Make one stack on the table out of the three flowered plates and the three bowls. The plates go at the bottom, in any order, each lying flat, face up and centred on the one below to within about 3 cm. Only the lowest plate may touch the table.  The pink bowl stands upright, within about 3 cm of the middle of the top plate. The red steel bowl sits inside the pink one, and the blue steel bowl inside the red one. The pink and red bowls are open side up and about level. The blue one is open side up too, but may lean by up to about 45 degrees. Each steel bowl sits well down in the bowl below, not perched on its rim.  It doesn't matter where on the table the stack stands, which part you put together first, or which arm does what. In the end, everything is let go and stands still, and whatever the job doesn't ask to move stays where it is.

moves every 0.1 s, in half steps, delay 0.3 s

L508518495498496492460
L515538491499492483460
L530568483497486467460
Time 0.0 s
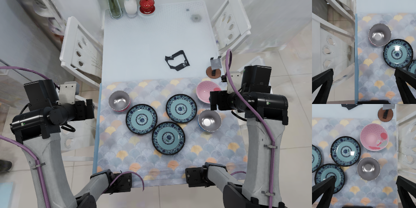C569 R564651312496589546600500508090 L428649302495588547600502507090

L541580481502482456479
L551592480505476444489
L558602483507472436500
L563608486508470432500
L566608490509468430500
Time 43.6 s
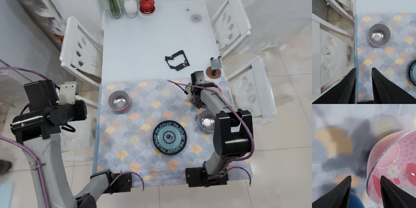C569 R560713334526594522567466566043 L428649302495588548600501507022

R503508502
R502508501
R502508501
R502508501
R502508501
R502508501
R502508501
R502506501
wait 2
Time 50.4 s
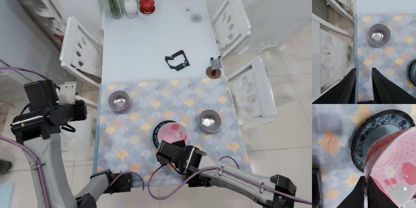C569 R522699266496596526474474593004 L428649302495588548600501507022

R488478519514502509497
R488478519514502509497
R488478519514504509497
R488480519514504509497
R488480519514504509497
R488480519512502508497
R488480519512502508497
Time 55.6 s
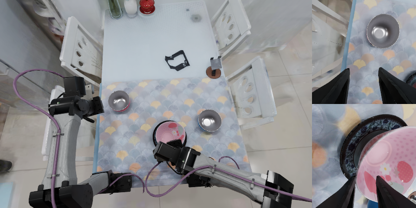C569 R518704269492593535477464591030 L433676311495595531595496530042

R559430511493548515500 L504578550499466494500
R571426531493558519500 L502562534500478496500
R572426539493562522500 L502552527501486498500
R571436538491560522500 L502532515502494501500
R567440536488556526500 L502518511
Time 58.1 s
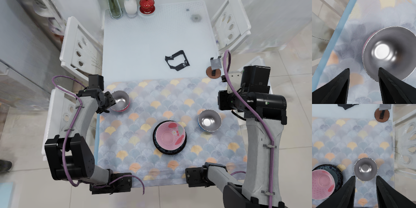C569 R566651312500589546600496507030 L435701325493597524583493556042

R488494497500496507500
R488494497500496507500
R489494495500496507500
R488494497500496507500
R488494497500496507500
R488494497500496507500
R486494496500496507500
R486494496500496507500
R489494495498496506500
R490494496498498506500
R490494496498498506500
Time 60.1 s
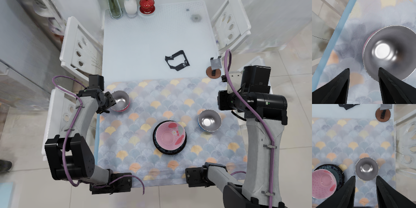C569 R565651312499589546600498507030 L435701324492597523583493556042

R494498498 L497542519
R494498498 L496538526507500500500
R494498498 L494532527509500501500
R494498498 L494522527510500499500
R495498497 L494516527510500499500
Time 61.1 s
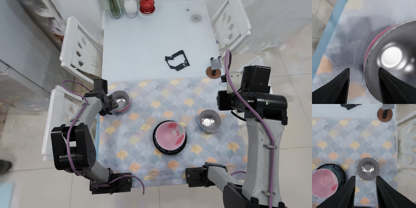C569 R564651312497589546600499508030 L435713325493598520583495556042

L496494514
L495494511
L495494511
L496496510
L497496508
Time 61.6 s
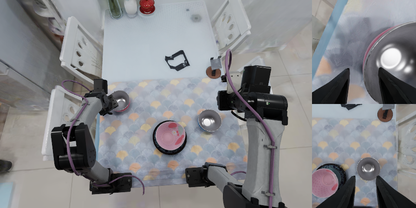C569 R564651312497589546600500508030 L435714325493597521583494556042

L497496508
L497496508
L497494508
L497494508
L496494507
L496494507
L497496508
L497494508
L497494508
L496494507
L497494508
L497494508
L497494508
L497494508
L497494508
L498496506503500499460
L498496506503500499460
L500496504503500499480
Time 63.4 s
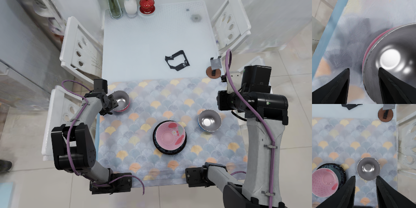C569 R564651312496589546600500509030 L435714326493597522583494556042

L501496503
L501496503
L499496502
L498496503
L499496502
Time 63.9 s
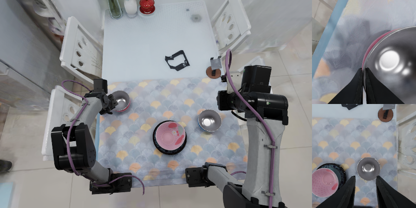C569 R564651312496589546600500509030 L435713326493597523583493556004

L501496503
L499496502
L499496502
L499496502
L501496503
L499496502
L499496502
L499496502
L501496503
L501496503
L499496502
L499496502
L499496502
L501496503
L501496503
hold
L499496502
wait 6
L501476503
L499456502
L503418499500506500497
L507382500503510499497
L531354489504522500497
L553348469503530499497
L587380437497538498497
L616414418492542497497
L632452404491544499497
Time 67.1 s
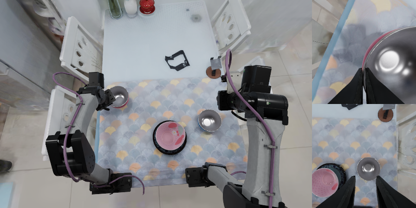C569 R564651312496589546600500509030 L435701328493597524584493553004

L633474402492542497497
L630490400492538497497
L627494405494534498497
L625492411497532498497
L623490415498530499497
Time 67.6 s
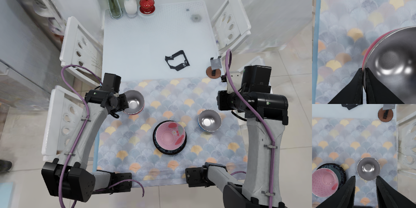C569 R564651312496589546600500509030 L459683314500596526597493524004

L614490418498526499497
L606492423498522499497
L588496435500512500497
L577498447500506500497
L555508466
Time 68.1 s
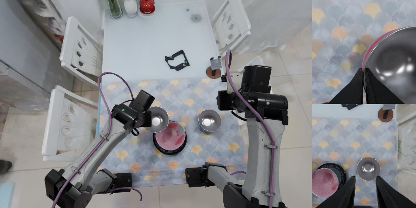C569 R564651312496589546600500509030 L487682296508597523600493494004

L539516480500492500497
L521512497502490501497
L512506503503490499497
L506504506502492501497
L505504503502494501497
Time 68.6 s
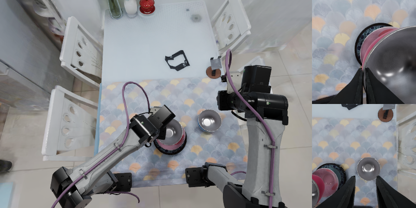C569 R564651312496589546600500509030 L500684286510597521599493486004

L505504503
L505504503
L505504503
L505504503
L505504503
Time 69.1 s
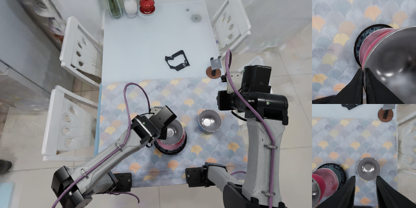C569 R564651312496589546600500509030 L500684286509597522599493488004

L506504502
L506504502
L504502500
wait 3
L504510500
L506522499
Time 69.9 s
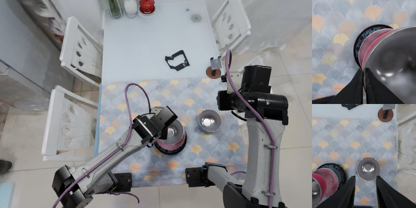C569 R564651312496589546600500509030 L500684287509597523599494489004

L505538496
L505550496
L507554497
L509552501
L510550504
L508548505
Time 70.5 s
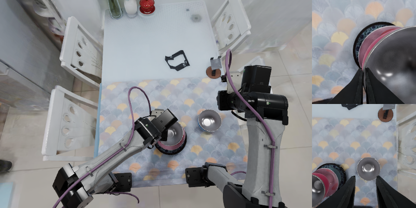C569 R564651312496589546600500509030 L501690285508597522599494489004

L508544505
L508540505
L508532505
L507528507
L506522506
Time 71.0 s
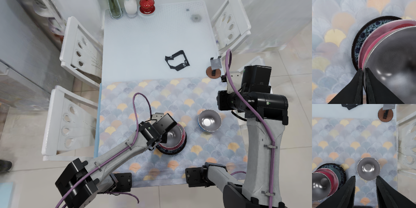C569 R564651312496589546600500509030 L501700285507597522599495490004

L503518502
L502512501
L502508501
L503504502
L502504501
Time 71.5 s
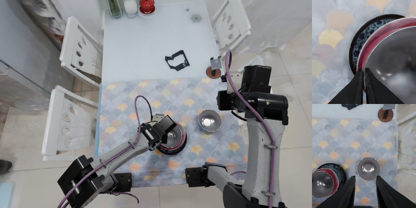C569 R564651312496589546600500509030 L501705285508597523599494490004

L502504501
L502504501
L502504501
L502504501
L502504501
L500504500
L500504500
L498504499
L497504498
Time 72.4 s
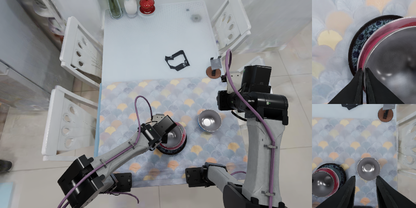C569 R564651312496589546600500509030 L502705286509597523599493490004

L497504498
L497504498
L497504498
L497504498
L497504498
L497504498
L497504498
L497504498
L497504498
R498518492498494499512 L497504498499500502527
R498534485495488497512 L497502498499500502527
R495564471493474493507 L495504497499500502520
R492580460491464492500 L488504492497500505500
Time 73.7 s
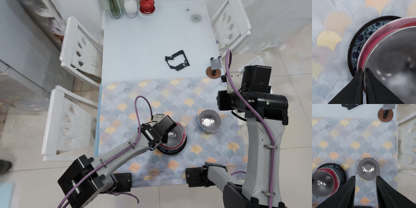C569 R564651312496589546600500509033 L502705286510597524599493490007

R488600448490452489500 L486492489497500505500
R487610446491444487500 L485480486497500505500
R485622445491436485500 L481462481496500507500
R486624448494434484500 L481442478495498504500
R485618460495436485500 L475426479498498503500
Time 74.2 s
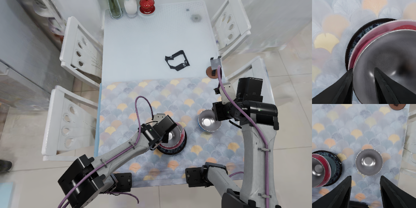C569 R563665304493592537597498524042 L503705287511596525599491489029

R487610468495440485500 L473418483501498503500
R488594485498448489500 L455410493506496502500
R488584492499456490500 L436406500508494503500
R489566502502468494500 L404398510511492505500
R489558507500480496500 L380394521513492506500
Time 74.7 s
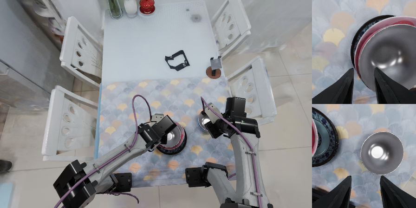C569 R561690293489596525582495556042 L500699284509597523599493490029

R491538506499488497500 L365394526514496509500
R493524500498492499500 L362398524512498510500
R496516495498494499500 L363402522512502510500
R495514490496494500500 L365406519512504510500
R494516487496496500500 L370406515511506509500
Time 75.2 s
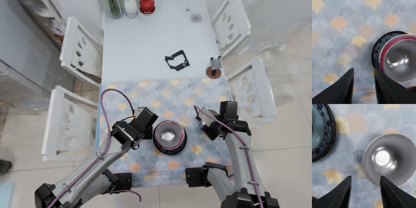C569 R560700294488596525574492567042 L482683289506595531600494500029

R494516484493496500500 L377406514512510508500
R494516484493496500500 L383404513512512508500
R495516482493496500500 L385406513513512506500
R495516482493496500500 L394410513513514506500
R495516482493496500500 L402416516511514505500
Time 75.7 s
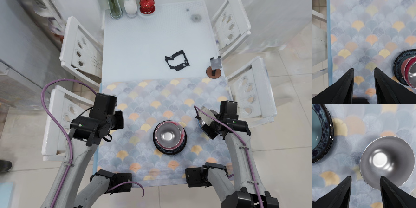C569 R560700295488596527573490567042 L453667297497592539599499510030

R495516482493496500500 L426432512508516503500
R495516482493496500500 L445440508508518503500
R494514484493496500500 L479458499507518500500
R495508490 L500468493506516499500
R497504493 L513476491506514499500
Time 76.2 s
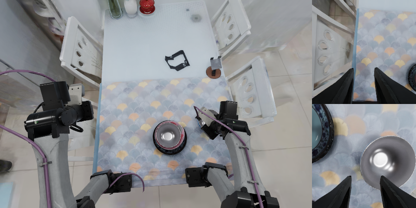C569 R560700294488596526573491568042 L429654302491589544599502515030

R497504493 L511476493506510499500
R497504493 L509474494506508499500
R497504493 L509474494506508499500
R497504493 L508474495506508499500
R497504493 L508476495507506497500
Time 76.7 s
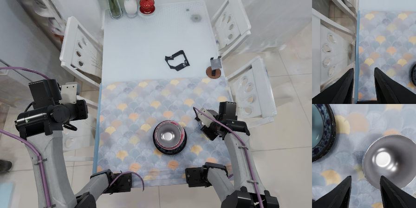C569 R560701294488596525572491569042 L426652302493589545599502511030

R499504494 L508476495507506497500
R499502494 L508474495508506498500
R500502496 L508474495507506500500
L506476494507506500500
L506476494507506500500
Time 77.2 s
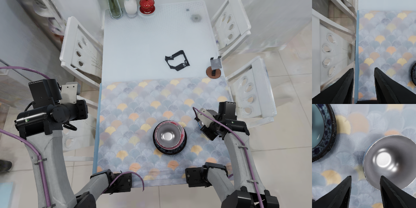C569 R559701293488596524572492569042 L427652302494589544599502510030

L508476495507506500500
L508476495507506500500
L506476494507506500500
L506476494507504500500
L506476494507506500500
L506476494507506500500
L508476495507506500500
L508476495507504500500
L506476494507504500500
L506476494507504500500
L506476494507504500500
L506476494507504500500
R499510502 L506476494507504500500
R498518503 L506476494507504500500
R497530505 L506476494507504500500
R497536512 L506476494507504500500
R497536519507500500500 L506476494507504500500
R497534524507502500500 L506476494507504500500
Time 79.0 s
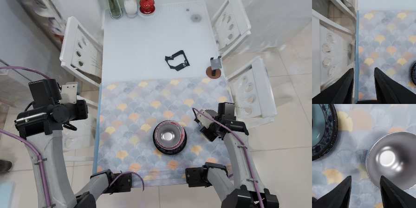C569 R559703292488597522572493569042 L427652302494589544600502510030

R496526528510502499500 L506478494506504499500
R497522531510502499500 L506486494
R499516528510502499500 L503492495
R498512525507502500500 L502494497
R499506521507502500500 L502494497
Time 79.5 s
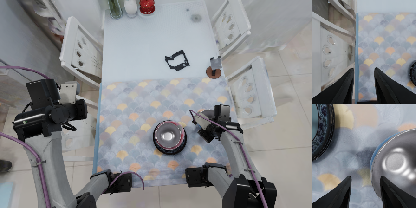C569 R558712292487597520571495570042 L427650302494588546600502509030

R499502516507502500500 L502494497
R499498513506502499500 L501496498
R500498512 L501496498
R500496512 L501496498
R500496512 L501496498
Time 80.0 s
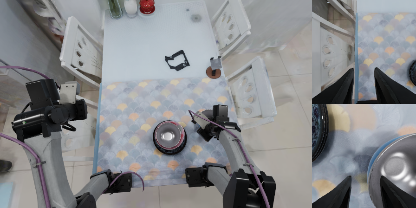C569 R558714293488597521571494570042 L427650302495588546600502508030

R500496512 L501494498
R500496512 L499496497
R500496512 L499496497
R500496512 L499496497
R500496512 L501496498
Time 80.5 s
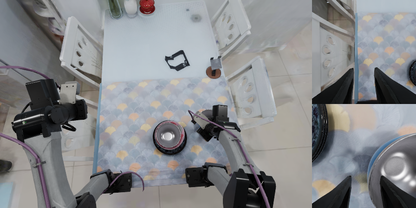C569 R558714293488597521571493570042 L428650302495588546600502508030

R499496509 L501496498
R498498506 L499496497
R500498504 L499496497
R500498504 L501496498
R501498503 L501496498
